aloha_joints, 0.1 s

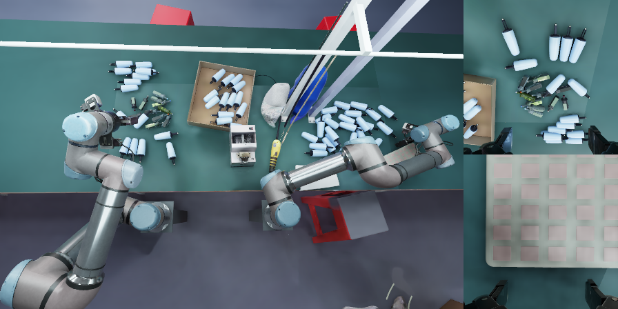R joints 19 -25 34 -100 -91 -93, 408 -1104 18, 0 -1 -100, -39 92 -1, 87. L joints 72 -125 113 -103 -81 -16, 378 381 409, 47 1 -88, -1 100 1, 87. Camera -5 1 1297, 26 -6 -96, -2 -100 6
[1.258, -2.190, 1.968, -1.799, -1.413, -0.277, 1.00, 0.333, -0.433, 0.599, -1.738, -1.580, -1.631, 1.00]

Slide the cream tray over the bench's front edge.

[1.258, -2.190, 1.968, -1.799, -1.413, -0.277, 1.00, 0.319, -0.431, 0.620, -1.759, -1.580, -1.646, 1.00]
